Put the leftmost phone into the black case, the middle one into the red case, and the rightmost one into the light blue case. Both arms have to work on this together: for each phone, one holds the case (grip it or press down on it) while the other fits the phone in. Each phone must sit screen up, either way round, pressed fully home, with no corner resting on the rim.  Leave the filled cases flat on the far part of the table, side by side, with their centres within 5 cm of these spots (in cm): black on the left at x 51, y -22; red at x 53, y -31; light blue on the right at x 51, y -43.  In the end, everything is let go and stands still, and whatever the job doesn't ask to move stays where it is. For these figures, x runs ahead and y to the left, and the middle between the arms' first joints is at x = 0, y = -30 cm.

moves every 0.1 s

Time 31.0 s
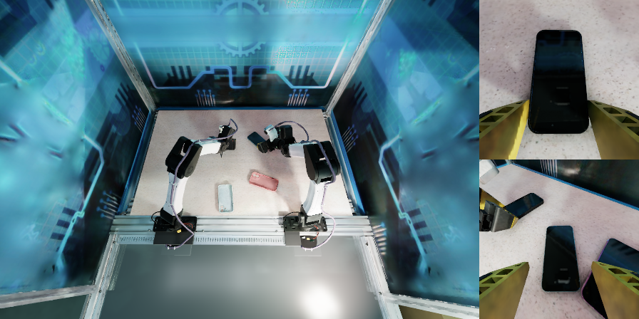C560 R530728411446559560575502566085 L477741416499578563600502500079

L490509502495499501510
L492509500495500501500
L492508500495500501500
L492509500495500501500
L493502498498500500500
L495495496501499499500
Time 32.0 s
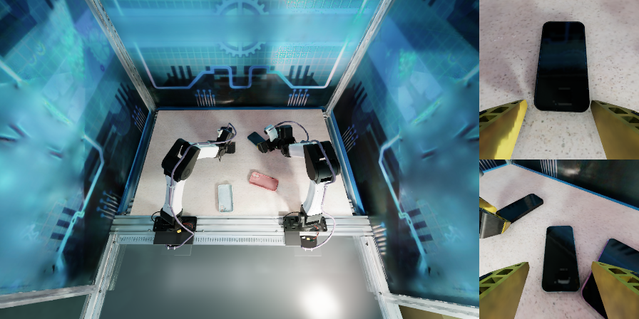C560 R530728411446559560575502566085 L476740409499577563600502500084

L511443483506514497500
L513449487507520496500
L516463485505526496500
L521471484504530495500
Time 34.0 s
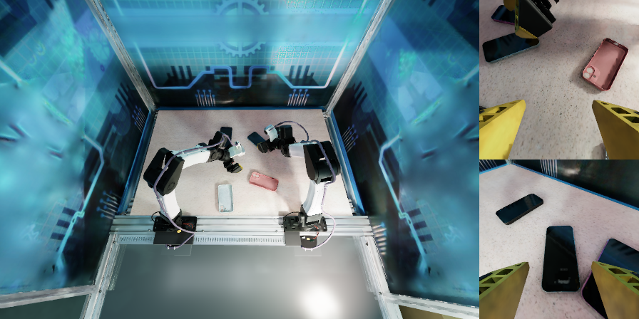C560 R530728411446559560575502566085 L500725373566574514525497403089

L523475473502534492500
L522479471501534493500
L521481470500534493500
L519481472499534492500
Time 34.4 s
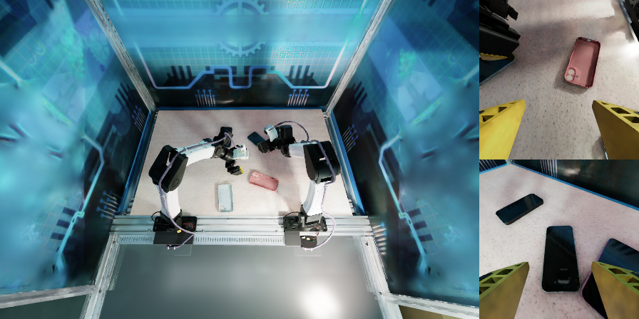C560 R530728411446559560575502566085 L505724367568573495496498400089

L516484473499532492500
L514487474498528492500
L510487477498522493500
L508488483498515492500
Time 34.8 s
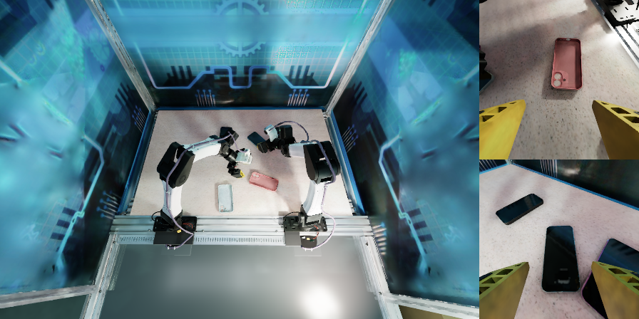C560 R530728411446559560575502566085 L508726362565573480472498404089

L506488489498509492500
L506489493498506492500
L507492493497504493500
L506494492496504493500
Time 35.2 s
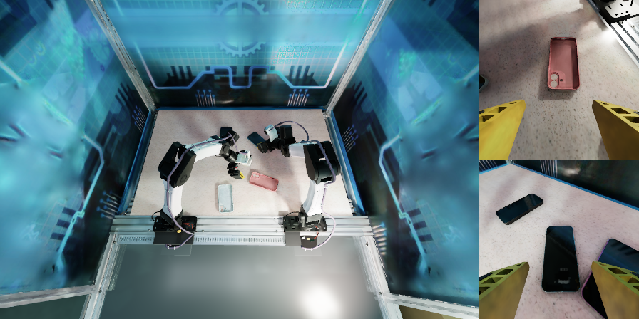C560 R530728411446559560575502566085 L508728361565573478469498405089

L506495492496504493500
L506495493497503493500
L506492494498503493500
L506489495498503492500
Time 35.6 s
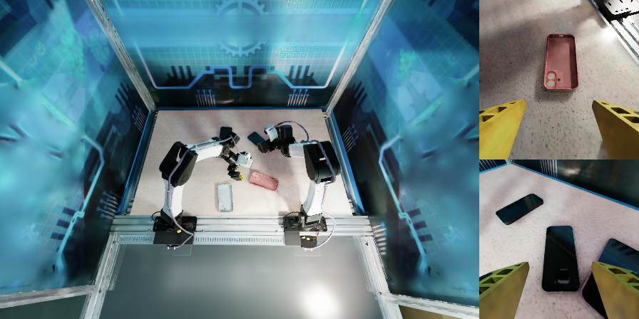C560 R530728411446559560575502566085 L508730360564573476468497405089

L506487496498503492500
L505487497497502493500
L505487496497502493500
L505487496497502493500
L505487496497502493500
L505487496497502493500
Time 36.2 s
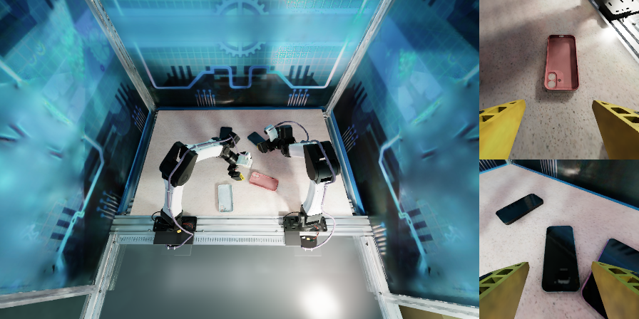C560 R530728411446559560575502566085 L508730360565573477468498405089

L505487496497502493500
L504488496497502494500
L503490497498502495500
L503492498499502496500
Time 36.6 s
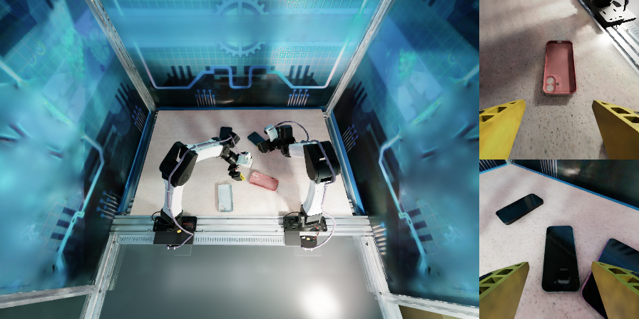C560 R530728411446559560575502566085 L509729359567570474467497406089

L502493499500501497500
L502493499
L502494500
L501494500
L501494500
L501494500
L501494499
L501494499
L501494499
L501494500
L501494500
L501494500
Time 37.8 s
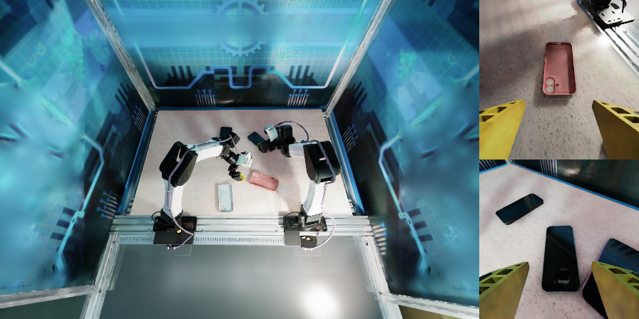C560 R530728411446559560575502566085 L509728358567569474467497406089

L501494500
R499507501 L503503498
R497515502 L505511497500499498500
R496525504 L508522496
R495528506 L510529496500498499500
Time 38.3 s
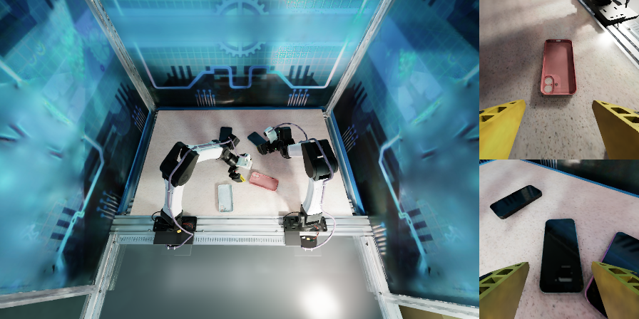C560 R530735411446561558575504566085 L510732357568568474467497406089

R496526505502500500500 L515531496
R496521503502500499500 L517528497
R497514501 L514517502
R500517496498501499500 L516508503502497499500
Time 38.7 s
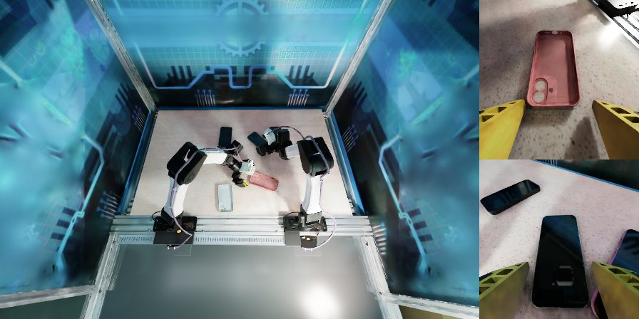C560 R529739413446559560575502566085 L514740355569568473466497406089

R502520493496501498500 L516503502502497500500
R503522490494501498500 L516503501501497501500
R503523489493502498500 L514504500501497502500
R503524488492502497500 L510504504501497502500
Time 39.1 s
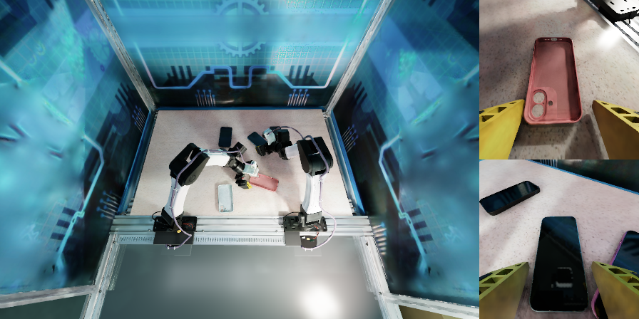C560 R529739413446558560575501566085 L518741352569567472466497406089

R503524488492502497500 L506505506501497503500
R504524488492502497500 L504507507501496504500
R504524487492501498500 L503510506501496505500
R503524487492501498500 L502513505501496506500
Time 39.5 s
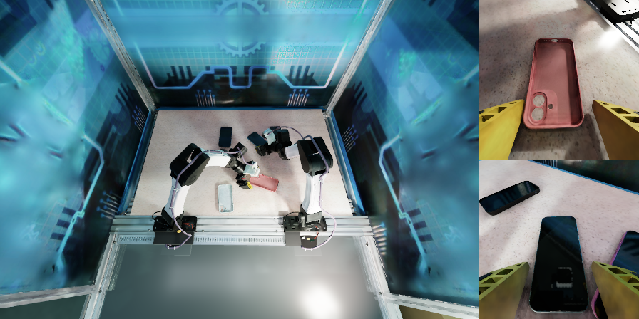C560 R529739413446558560575501566085 L519741352569567473467497406089

R504524487492501498500 L501514504501497507500
R503524487492501498500 L499514504500497507500
R504524487492501498500 L498513504500497507500
R504524487492501498500 L498513504500497507500
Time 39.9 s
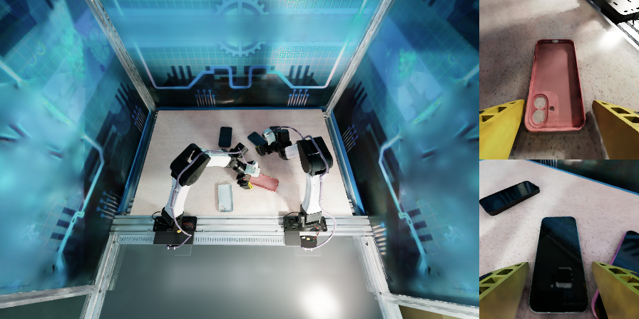C560 R529739414446558561575501566085 L520741352569567473467497406089

R503524487492501498500 L497513504500497507500
R504524487492501497500 L497513504500497507500
R504524487492501497500 L497513504500497507500
R504524487492502498500 L497513504500497507500
R504524487492502498500 L497513504500497507500
R504524487492501498500 L496513503499497506500
R504524486492501497500 L495512501499497506500
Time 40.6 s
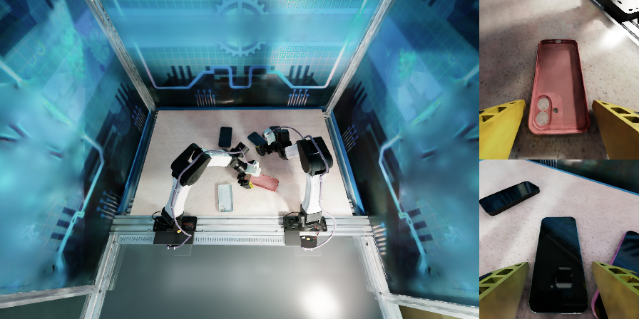C560 R529739414446558561575501566085 L521741353569567475467498406089

R504524487492502498500 L495512501499497506500
R504524486492502498500 L495512501499497506500
R504524487492501497500 L495512501499497506500
R504524486492501497500 L494512501499497506500
R504524486492502498500 L494512501499497505500
R504524486492502498500 L494512501499497505500
R504524486491501498500 L494512500499497506500
R504524487492501498500 L494512500498497506500
R504524486492502497500 L494512500498497506500
R504524486491502498500 L494512500498497506500
R504524487492502498500 L494512500499497506500
R504524487492502498500 L494512501499497505500
R504524486492501497500 L494512501499497506500
R504524486491502497500 L494512500499497506500
R504524486491502498500 L494512500498497506500
R503512488491502497500 L494512500499497506500
R503501490491501497500 L494512500499497506500
R501478494491502497500 L494512501499497505500
R500456497492502498500 L494512500499497506500
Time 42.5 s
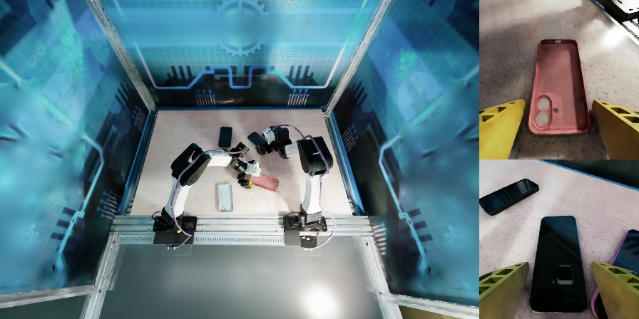C560 R529738414447562557575503566085 L521741353569568475467498406089

R500468496498501500500 L494512500499497506500
R500485497506500502500 L494512500498497506500
R500512494505500502500 L494512500498497506500
R499525494504500501500 L494512500499497506500
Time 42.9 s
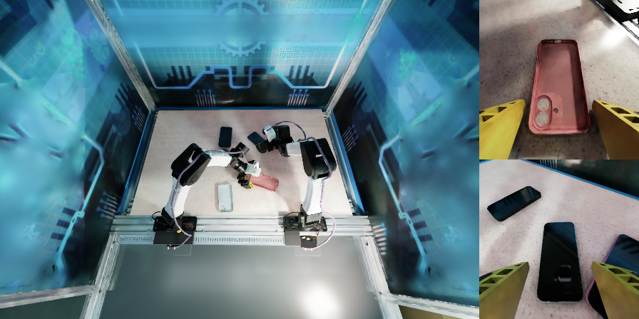C560 R529735413447561558575503566085 L521741353569568475467498406089

R498521499504500501500 L494512501499497505500
R498517499503500501500 L494512501499497505500
R499513497502500500500 L494512500499497506500
R499513495500500500500 L494512500498497506500
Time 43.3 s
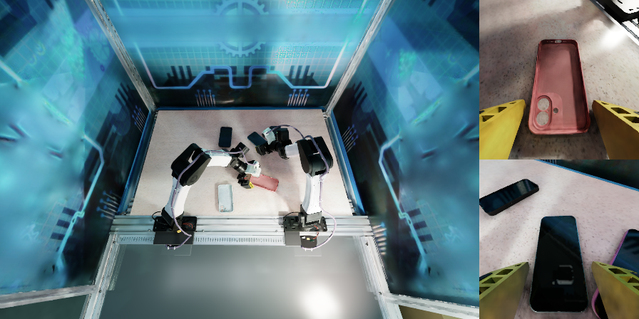C560 R529739414446560559575502566085 L521741353569568475467498406089

R500516492 L494512500498497506500
R500517490498500499500 L494512500498497506500
R501520488496501499500 L494512500499497506500
R502522486494501498500 L494512501499497506500
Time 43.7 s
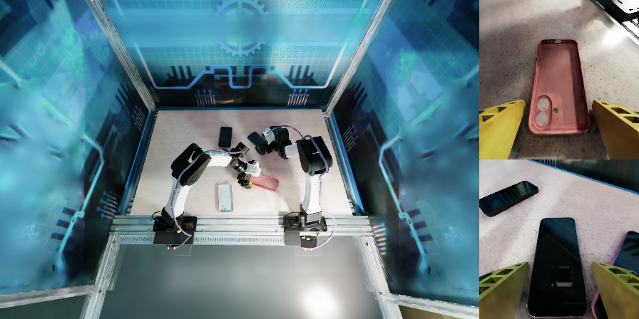C560 R528739415446559560575501566085 L521741353569568475467498406089

R502525484493501498500 L494512501499497505500
R503526484493501498500 L494512501499497506500
R503526484493501498500 L494512500499497506500
R503526483492501498500 L494512500498497506500
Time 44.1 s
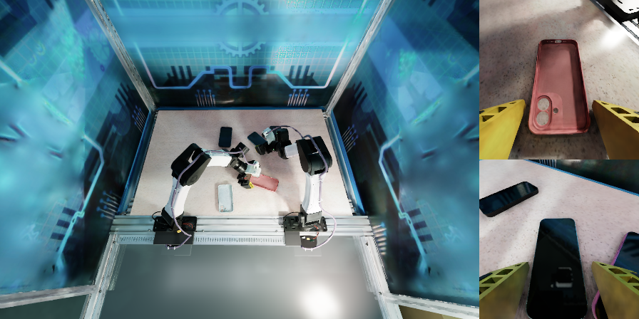C560 R528739415446558561575501566085 L521741353569568475467498406089

R503526482492501498500 L494512500499497506500
R503526482492501498500 L494512501499497506500
R503526482492501498500 L494512501499497506500
R504526482492501498500 L494512501499497505500
R503526482492501498500 L494512501499497505500
R503526482492501498500 L494512500499497506500
R503526482492501498500 L494512500498497506500
R503526482492501498500 L494512500498497506500
R504526482492501498500 L494512500498497506500
R503525483491501498500 L494512500499497506500
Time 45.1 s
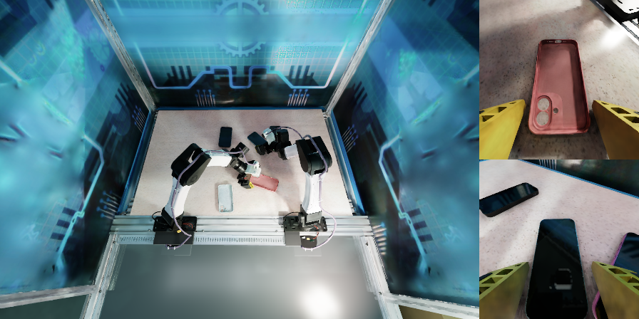C560 R528739415446557562575500566085 L521741353569568475467498406089

R503524483490501497500 L494512501499497505500
R504524483490501497500 L494512501499497505500
R504524483490501497500 L494512500499497506500
R503524483489501498500 L494512500498497506500
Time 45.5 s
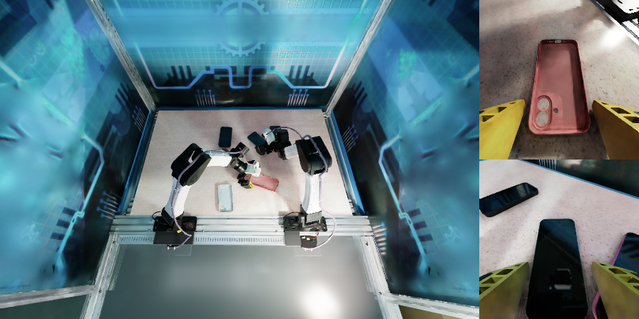C560 R528739415446557562575499566085 L521741353569568475467498406089

R504524483489501498500 L493512500498497506500
R503513485489500498500 L494512500498497506500
R502501488489500498500 L494512500499497506500
R501477493490501498500 L494512501499497506500
R500454498490501498500 L494512501499497506500
R501466496496500500500 L494512500499497506500
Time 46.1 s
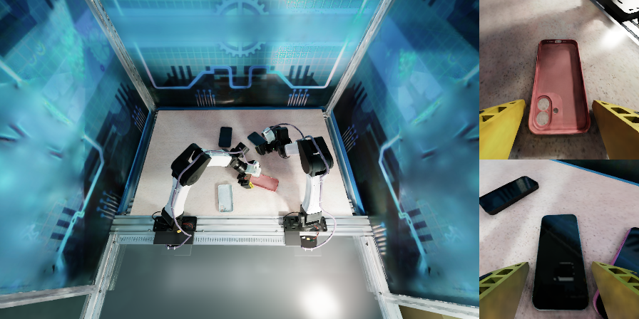C560 R529738413448564556575504566085 L521741353569568475467498406089

R501480497505500502500 L494512501499497505500
R499496500509500503500 L494512501499497506500
R498504502509500503500 L494512500498497506500
R497499509509500503500 L494512500498497506500
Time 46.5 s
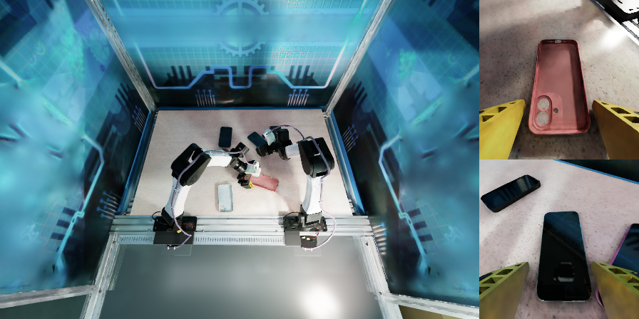C560 R529739412447562558575503566085 L521741353569568475467498406089

R497504506505500502500 L494512501499497506500
R499508501 L494512501499497506500
R500512497499500500500 L494512501499497505500
R500515494497500499500 L494512501499497505500
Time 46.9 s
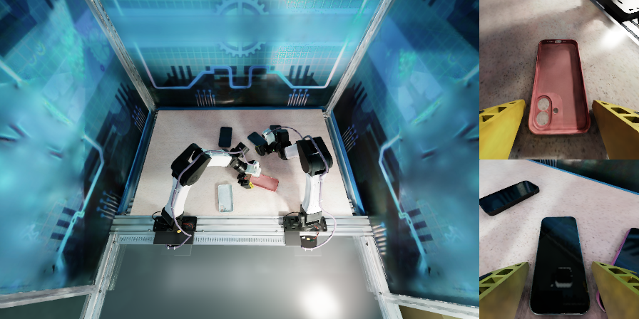C560 R528739414446558561575500566085 L521741353569568475467498406089

R501516492495500499500 L494512500499497506500
R502519490494500499500 L494512500498497506500
R503521488492501498500 L493512500498497506500
R503524486491501498500 L494512500498497506500
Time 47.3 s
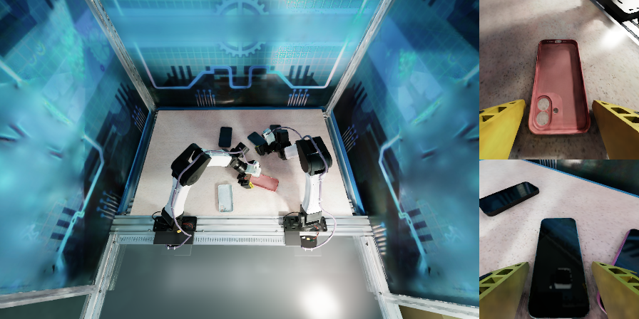C560 R528739414446557562575500566085 L521741353569568475467498406089

R504525485490501498500 L494512500499497506500
R504525485490501498500 L494512501499497506500
R504525485490501498500 L494512501499497505500
R504525484490501498500 L494512501499497505500
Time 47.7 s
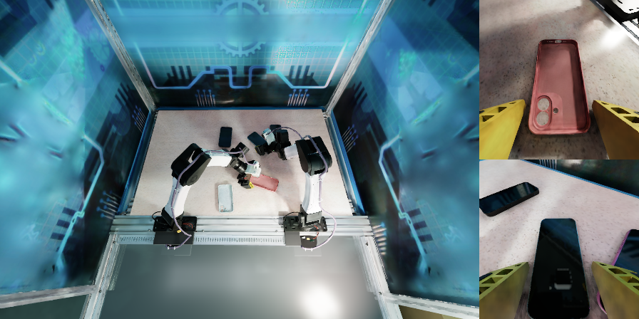C560 R528739415446557562575499566085 L521741353569568475467498406089

R504525484490501498500 L494512500499497506500
R504525484490501498500 L494512500498497506500
R504525484490501498500 L493512500498497506500
R504525484490501498500 L494512500498497506500
R504525484490501498500 L494512500499497506500
R503513486489501498500 L494512501499497506500
R502502488489501498500 L494512501499497505500
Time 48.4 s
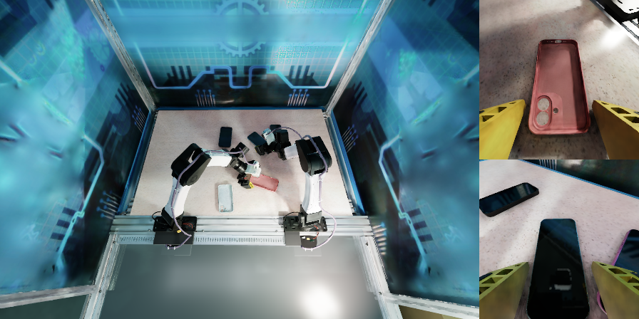C560 R528739415446557562575499566085 L521741353569568475467498406089

R501478493490501498500 L494512501499497505500
R500455498490501498500 L494512500499497506500
R501467496496500499500 L494512500498497506500
R502480498505500502500 L493512500498497506500
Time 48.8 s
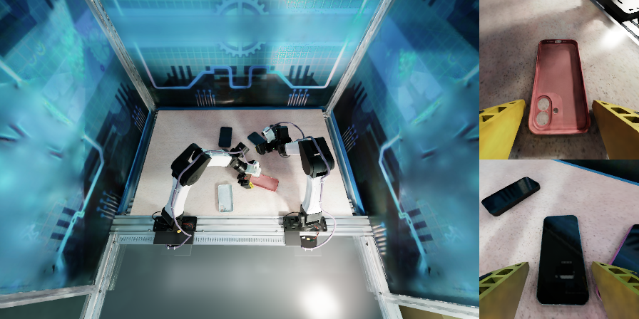C560 R528737412448565555575505566085 L521741353569568475467498406089

R500496501509500503500 L494512500498497506500
R499503503509499503500 L494512500499497506500
R498498509509500503500 L494512501499497505500
R498504506505500502500 L494512501499497506500
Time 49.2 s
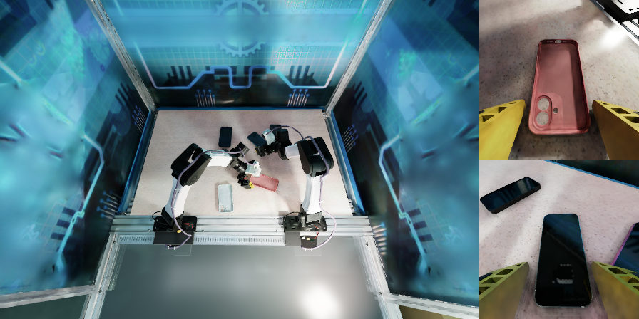C560 R528739412447561559575502566085 L521741353569568475467498406089

R500508501501500501500 L494512500499497506500
R501512498 L494512500498497506500
R501515495497500500500 L494512500499497506500
R502516493496500499500 L494512500499497506500
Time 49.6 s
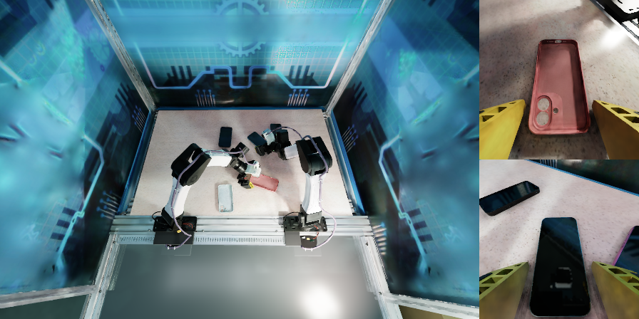C560 R528739414446558561575500566085 L521741353569568475467498406089

R503519490494500499500 L494512501499497506500
R503521488492501499500 L494512500499497506500
R504524486491501498500 L494512500499497506500
R504525485490501498500 L494512501499497506500
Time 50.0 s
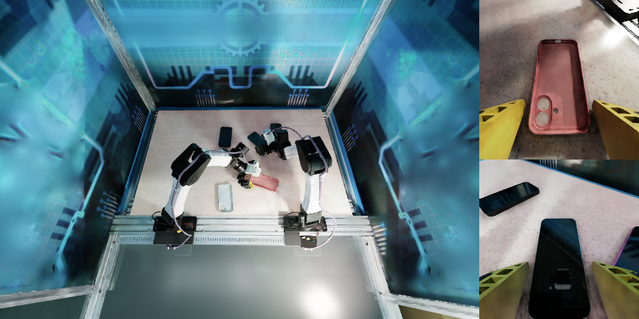C560 R528739414446557562575499566085 L521741353569568475467498406089

R504525484490501498500 L494512501499497506500
R505525484490501498500 L494512501499497506500
R505525484490501498500 L494512501499497505500
R504525484490501498500 L494512501499497505500
R505525484490501498500 L494512500499497506500
R505525484489501498500 L494512500498497506500
R505525484489501498500 L494512500498497506500
R504525484489501498500 L494512500498497506500
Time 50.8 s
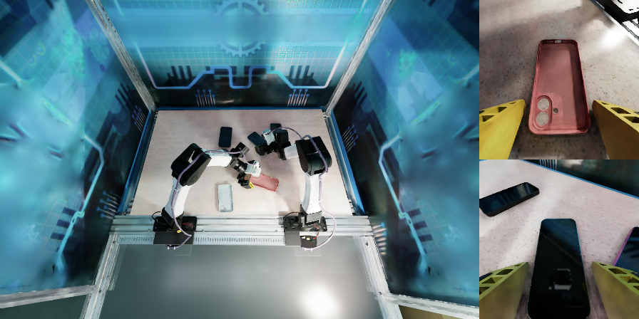C560 R528739415446557562575499566085 L521741353569568475467498406089

R505525484489501498460 L494512500499497506460
R505525484489501498460 L494512500499497505460
R504524484489501498460 L493512498498498506460
R504524484489501498460 L493512498498498506460
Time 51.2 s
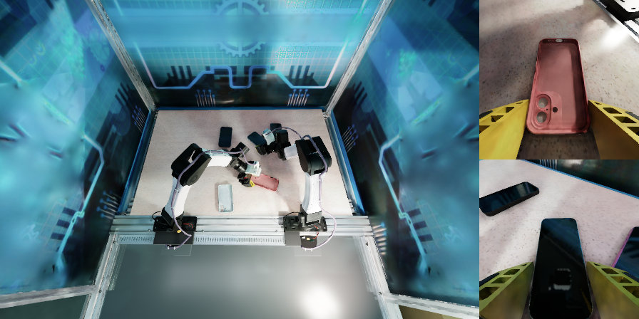C560 R528740415446557562575499566071 L521741354569568476468499405074

R504524484489501498460 L493511499498498505460
R503511488492501500490 L495503499498498503490
R502498492495500501490 L496495500498498501490
R500486496498500503490 L497487501498499498490
R498474500501500504490 L498479502498499496490
R499454498504500507490 L496457502496500491490
R500433497506500509490 L493436503494500486490
R503426488507501508490 L486436507495506486490
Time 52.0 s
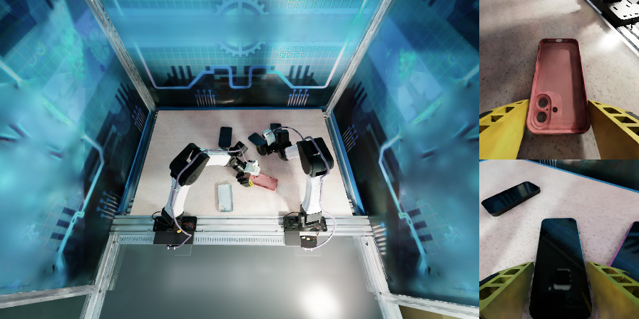C560 R529737411446559560576503565071 L519738354570566473468494405074

R504421484510501507490 L484440511498513487490
R506427483511501506490 L484453509500517490490
R509439477509502504490 L480468504500520492490
R512449473507503503490 L473486498497522495490
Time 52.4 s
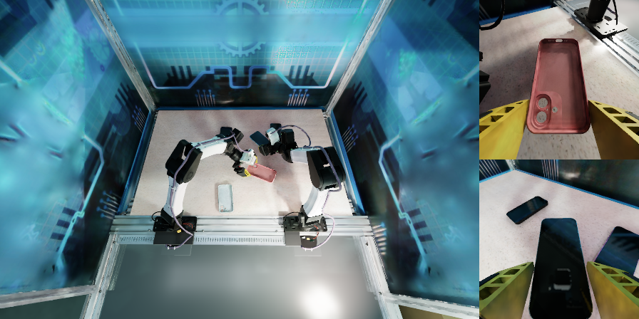C560 R531725403446557562577504564071 L515726361571562466457501410074

R514454469505504501490 L468497496495522498490
R514456469505505500490 L468497496495521498490
R512458469506505499490 L471494495496521497490
R510461467506505499490 L474493494497520496490
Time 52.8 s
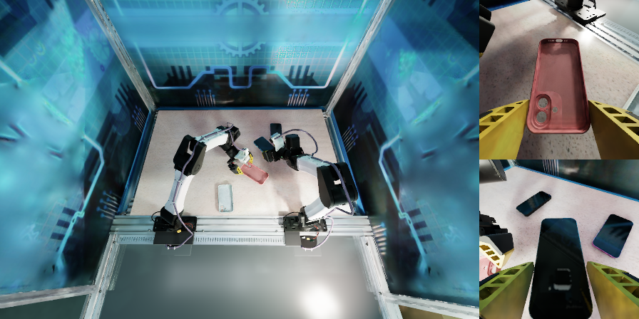C560 R536720390450561562580504560071 L507730364562563453440499420074

R506466464504503498490 L478499494498515499490
R501468463503501498490 L479506494500509502490
R498470463503500498490 L482510495501505503490
R496473462502500497490 L486509497501502503490
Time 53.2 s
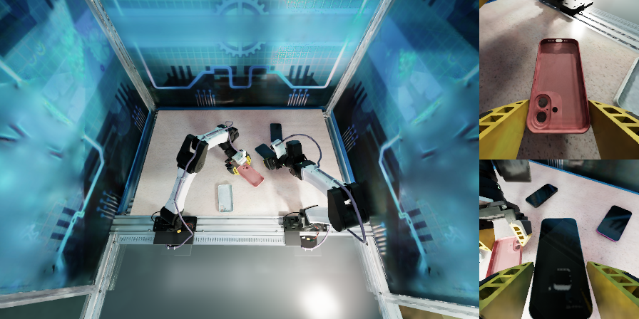C560 R536716376453565559580503560071 L503734364556565448432499426074

R494476460502499497490 L489511497
R493478460501499497490 L492510499501500502490
R493480461501499497490 L494509500
R492481462500500498490 L494508500501500501490
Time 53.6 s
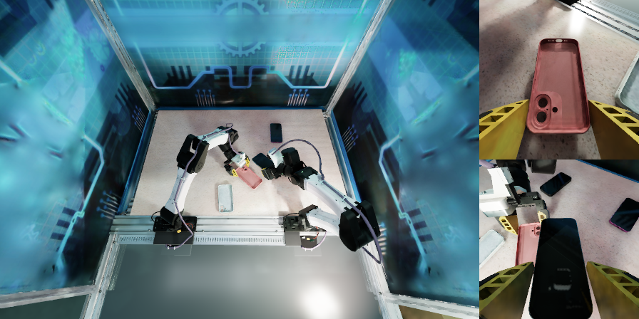C560 R532714363453570554577502564071 L501737363553567449431499427074

R492481462500501498490 L494508499
R491484463500501498490 L494508499500499502490
R490485464500501498490 L494508498
R492485472501503499490 L495507498499499502490
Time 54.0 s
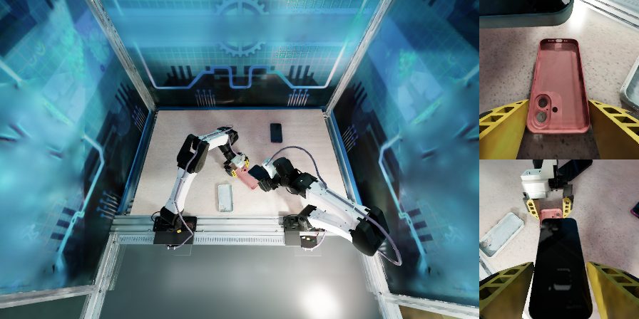C560 R527716345455578544571502570071 L501740364552570450431499428074

R489490483502503500490 L495509498499499503490
R486492493504503502490 L495512498500499503490
R486489502505503504490 L495512498500500503490
R486492511506503505490 L495512498501500503490
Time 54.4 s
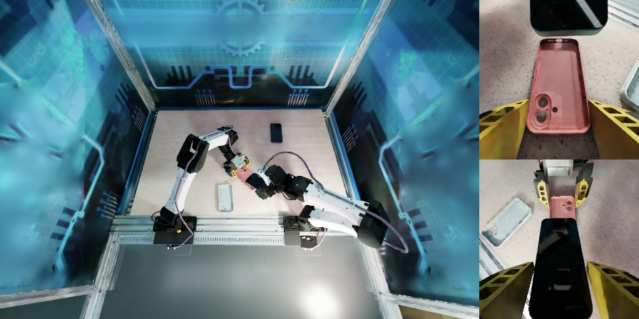C560 R524719338459582539570501571071 L500741364552569450432499427074

R486492518507503506490 L494511500501500504490
R484491521508502508490 L494511500501500503490
R483488522509501509490 L494511500501500504490
R484483520510500510490 L494511500501500504490
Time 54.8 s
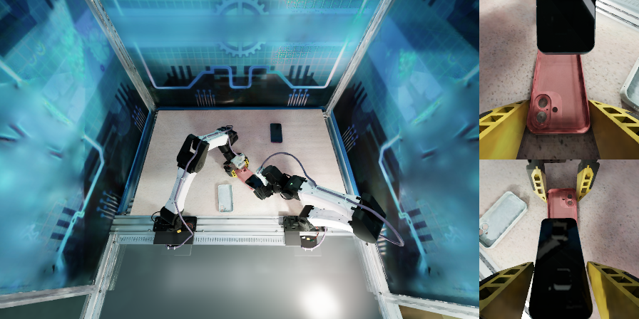C560 R523724339462584538570500571071 L500741364552569450432499427074

R484481520510500511490 L494511500501500504490
R484482519510499510490 L494511500501500504490
R483483519509499510490 L494511500501500504490
R483484519509498509490 L494511500501500503490
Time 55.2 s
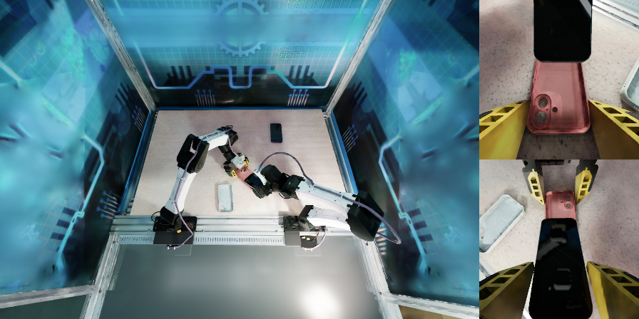C560 R522726342461584539571500570071 L500741364552569450432499427074

R483484519509498509490 L494510500501500503490
R484481517509498510490 L494510500501500503490
R485480514509498510490 L494510500501500504490
R486478513509498510490 L494510500502500504490
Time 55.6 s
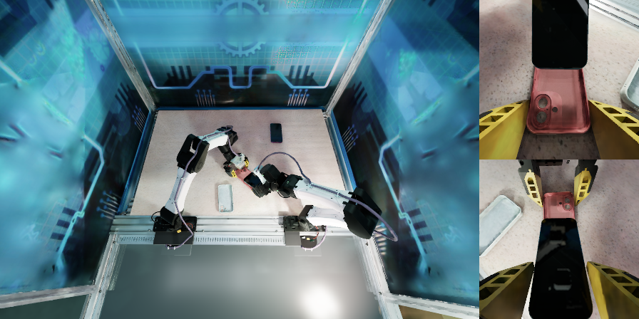C560 R522727343461583540571499570071 L500741364553569450432498427074

R487478512509498510490 L494510500501500504490
R487478512508499509490 L495509500501500504490
R487478512508499509490 L495509501502501504490
R487477512508499509490 L495509501502501504490
R487477512508499509490 L495508501502500503490
R487477512508499509490 L495509501502500504490
R487477512508499509490 L495509501502501504490
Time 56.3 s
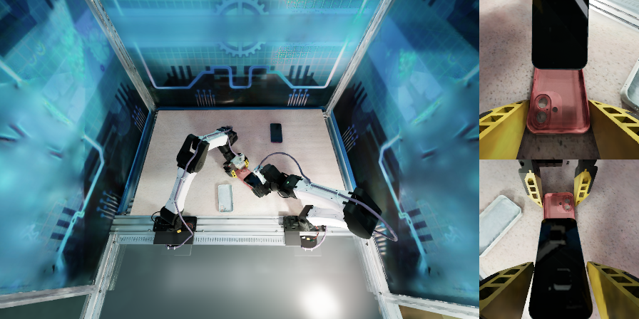C560 R521727343461583540571499570071 L500741364553568450432498426074

R487477512508499509490 L495508501502501503490
R488478511508499509490 L495508501502501503490
R490480509507499508490 L495509501502500504490
R492483507505499506490 L495509501502501504490
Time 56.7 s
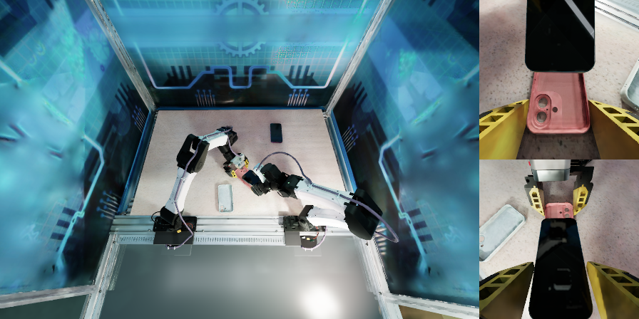C560 R520724345457580543571499571071 L500741364553568450432498426074

R494488505503499504490 L495509501502501504490
R495490504503499504490 L495508501502500504490
R495489504503499504490 L495509501502500504490
R495490504502499504490 L495508501502501503490
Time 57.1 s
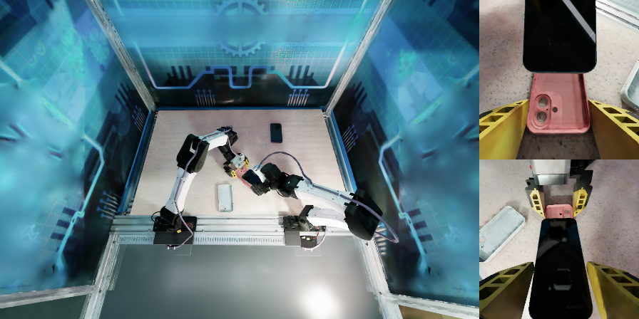C560 R519724345457579543570499571071 L500741364553568450432498426074

R495490503502500504490 L495509501502501504490
R495490503502500504490 L495509501502501504490
R495490503502500504490 L495508501502500504490
R495490503502500504490 L495508501502500503490
R495490503502500504490 L495508501502501503490
R495490503503499504490 L495509501502501504490
R495490503502499504490 L495509501502501504490
R495490503502500503490 L495509501502500504490
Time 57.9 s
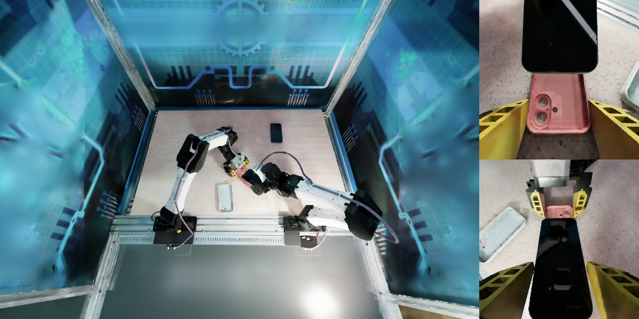C560 R519723345456579543570500571071 L500741364553568450432498426074

R496491502502500503490 L495508501502501503490
R496491502502500503490 L495509501502500504490
R495493503502500503505 L495508501502501504490
R494494504503500503500 L495509501502501504490
